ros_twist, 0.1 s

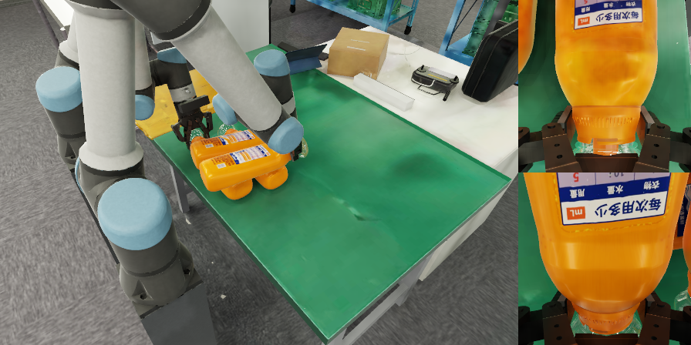R 462 -114 131, 22 -4 -97, 16 99 0, 50. L 311 163 39, 1 -37 -93, -100 -1 0, 50. Camera -57 -705 801, 41 59 -70, 82 -57 0

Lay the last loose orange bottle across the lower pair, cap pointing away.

right_twist: {linear: {x: 0.027, y: 0.011, z: -0.013}, angular: {x: 0.00, y: 0.00, z: 0.00}}
right_gripper: {position: 0.011}
left_twist: {linear: {x: 0.000, y: 0.000, z: 0.000}, angular: {x: 0.00, y: 0.00, z: 0.00}}
left_gripper: {position: 0.011}
